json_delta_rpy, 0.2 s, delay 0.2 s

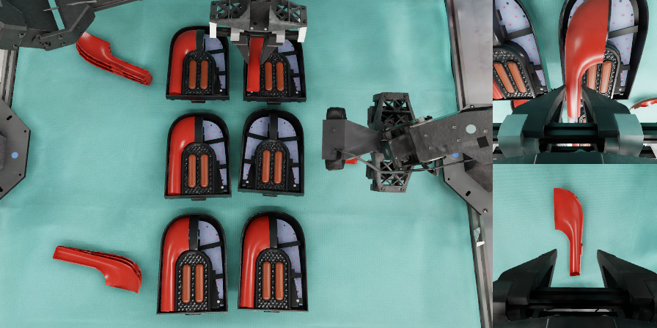R 14 -236 70, 24 4 -97, 97 -1 24, 50. L 166 -32 93, -25 4 -97, -2 -100 -3, 18. Camera -192 -10 791, 23 -1 -97, 1 -100 1

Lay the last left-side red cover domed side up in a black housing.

{"right": {"position": {"x": -0.4, "y": 0.4, "z": 0.3}, "rotation": {"roll": -0.1, "pitch": -0.1, "yaw": 0.1}}, "left": {"grip": 0.00}}
